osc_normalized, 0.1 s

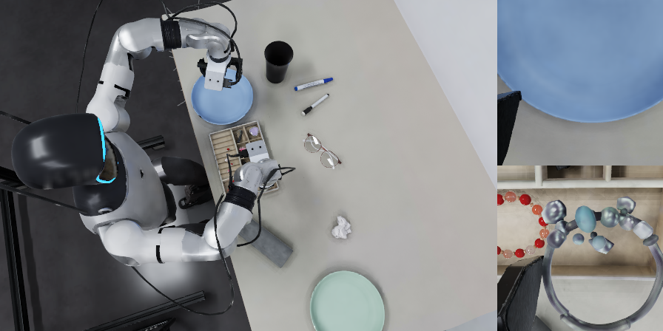R 322 -39 67, -2 13 -99, 100 3 -1, 65. L 290 268 113, -1 1 -100, -91 41 1, 83. Camera 241 -213 913, 7 25 -97, 97 -26 0

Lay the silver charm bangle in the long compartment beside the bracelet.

[0.003, -0.002, -0.031, -0.002, 0.007, 0.001, -0.31, 0.000, 0.000, 0.000, 0.000, 0.000, 0.000, -1.00]
